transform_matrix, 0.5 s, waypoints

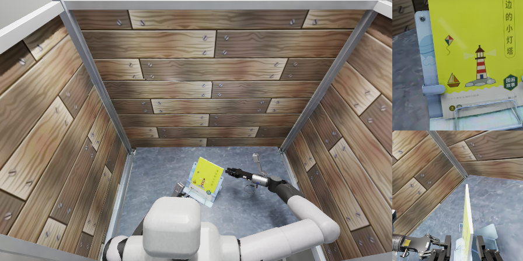R 433 -239 217, 38 91 -17, 69 -41 -59, 35. L 345 17 52, 62 -48 -62, -61 -79 0, 21. Camera -86 -48 1173, 66 0 -75, 1 -100 0
right matrix: 0.611 0.694 0.381 0.433 -0.106 -0.406 0.908 -0.239 0.785 -0.595 -0.174 0.217; gripper: 0.035
left matrix: 0.492 -0.611 0.620 0.345 -0.378 -0.792 -0.480 0.017 0.784 0.001 -0.621 0.052; gripper: 0.021

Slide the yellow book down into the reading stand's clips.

right matrix: 0.610 0.695 0.381 0.429 -0.104 -0.407 0.908 -0.248 0.786 -0.593 -0.176 0.221
left matrix: 0.491 -0.611 0.621 0.344 -0.378 -0.792 -0.480 0.017 0.784 0.001 -0.620 0.052; gripper: 0.022
